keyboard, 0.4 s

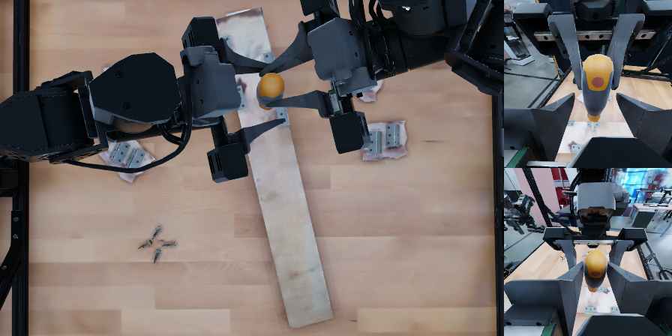R 24 475 103, -88 43 -21, -23 0 97, 31. L 20 511 101, 90 38 20, 22 0 -98, 63. Camera 750, 0 100 2, 100 0 0

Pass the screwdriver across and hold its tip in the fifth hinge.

R> x13 L> a1 f2 w1 x46
